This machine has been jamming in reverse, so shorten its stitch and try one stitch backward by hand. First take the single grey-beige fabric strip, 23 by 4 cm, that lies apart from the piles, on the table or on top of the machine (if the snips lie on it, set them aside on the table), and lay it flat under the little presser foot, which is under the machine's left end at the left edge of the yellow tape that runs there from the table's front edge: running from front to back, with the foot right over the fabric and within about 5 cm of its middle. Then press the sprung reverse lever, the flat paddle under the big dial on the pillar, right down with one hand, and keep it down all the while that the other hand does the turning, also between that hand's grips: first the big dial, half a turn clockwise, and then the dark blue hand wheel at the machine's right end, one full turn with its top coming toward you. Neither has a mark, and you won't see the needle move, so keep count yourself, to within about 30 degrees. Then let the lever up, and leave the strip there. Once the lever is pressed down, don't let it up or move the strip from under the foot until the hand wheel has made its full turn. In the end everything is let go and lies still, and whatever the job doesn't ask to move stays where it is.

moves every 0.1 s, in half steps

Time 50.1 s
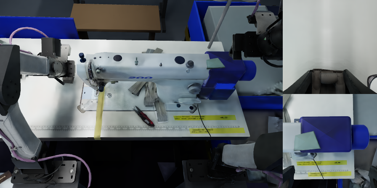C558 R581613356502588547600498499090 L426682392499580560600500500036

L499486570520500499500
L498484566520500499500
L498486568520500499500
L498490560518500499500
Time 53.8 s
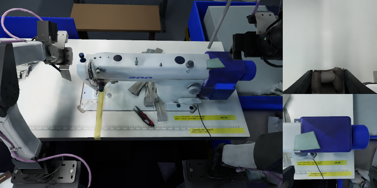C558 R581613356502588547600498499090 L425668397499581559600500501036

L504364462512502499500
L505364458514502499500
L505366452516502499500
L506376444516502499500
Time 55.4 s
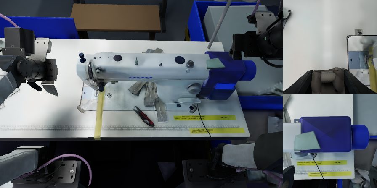C558 R581613356502588547600498499090 L425644361499580560600500501036

L505470488514502499500
L505468488514502499500
L505468488516502499500
L505468486516502499500
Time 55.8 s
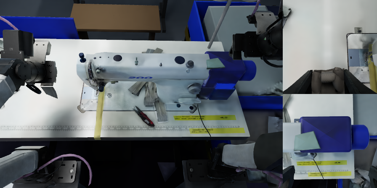C558 R581613356502588547600498499090 L425644359499579561600500501036

L505468490516502499500
L504468496516502499500
L504470500514502499500
L504472500514502499500
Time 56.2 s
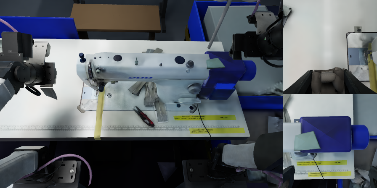C558 R581613356502588547600498499090 L425644358499579561600500501036

L504470502514502499500
L504470502514502499500
L504472502514500501500
L504482504510500501500
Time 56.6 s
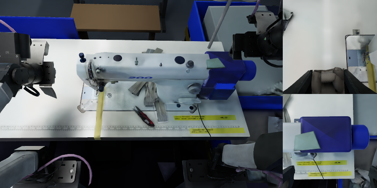C558 R581613356502588547600498499090 L426641358500576565600500501036

L502490506
L500496506
L500498506
L500498504
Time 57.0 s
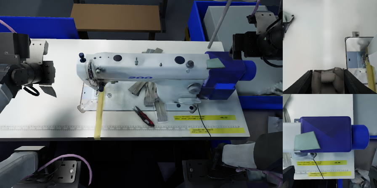C558 R581613356502588547600498499090 L426640358500575566600500501036

hold
hold
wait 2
L500508506502500500500
L499514510506500500500
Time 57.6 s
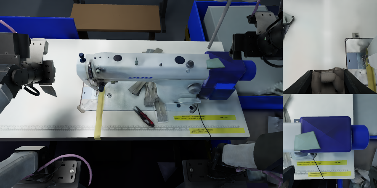C558 R581613356502588547600498499090 L426641359500574567600500500036

L499544510506500500500
L501566508508500501500
L501548508508500501500
L499544510510500499500
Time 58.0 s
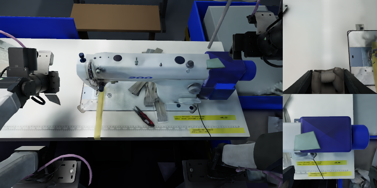C558 R581613356502588547600498499090 L426652358500575566600500500036

L499540516514500499500
L499544512510500499500
L499550514
L498546526506500500500
